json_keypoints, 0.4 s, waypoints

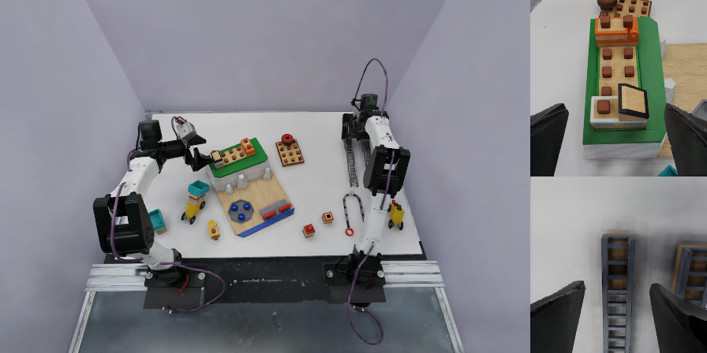R 556 -377 59, 54 -2 -84, -4 -100 0, 56. L 387 202 200, 42 -88 -25, -90 -43 -1, 88. Camera -173 14 950, 51 -2 -86, -1 -100 1
{"right": {"points": [491.9, -374.7, 160.5, 557.8, -338.9, 59.4, 554.8, -415.1, 59.2]}, "left": {"points": [336.7, 307.0, 229.3, 337.8, 179.1, 198.8, 435.3, 225.0, 200.3]}}

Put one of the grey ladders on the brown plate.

{"right": {"points": [495.6, -375.5, 139.2, 562.4, -340.2, 38.7, 559.6, -415.1, 38.5]}, "left": {"points": [336.7, 307.0, 229.2, 338.1, 179.2, 198.7, 435.1, 224.8, 200.2]}}
